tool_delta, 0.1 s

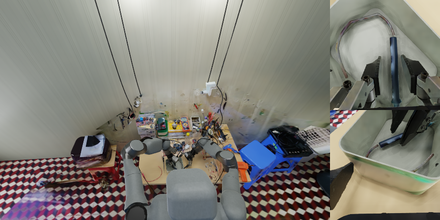R 98 1303 584, -72 57 -39, -48 0 88, 100. L 37 1308 565, 24 94 -24, -55 -7 -83, 26. Camera 1334, -2 71 70, 100 3 0

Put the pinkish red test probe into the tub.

L499500473500500500501
